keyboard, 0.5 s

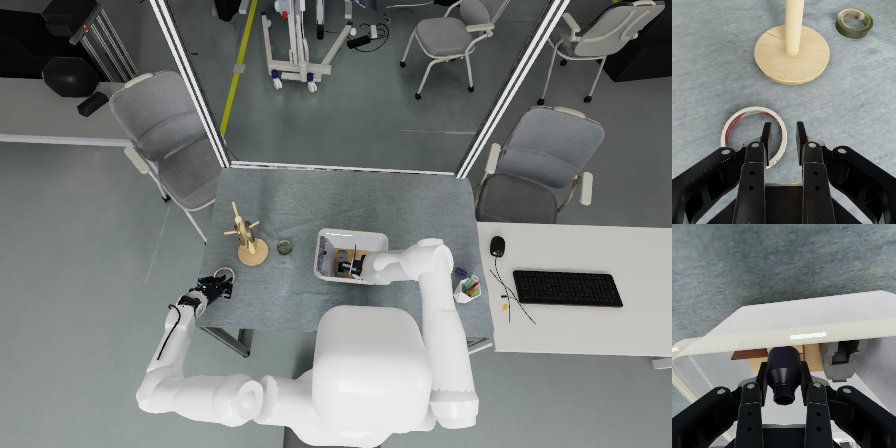R 120 1175 456, 8 93 36, -98 0 21, 33. L -380 1226 430, 27 69 67, 93 0 -37, 26. Camera 1291, 2 88 48, 100 -2 0

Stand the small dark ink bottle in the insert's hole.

R> f16 x10
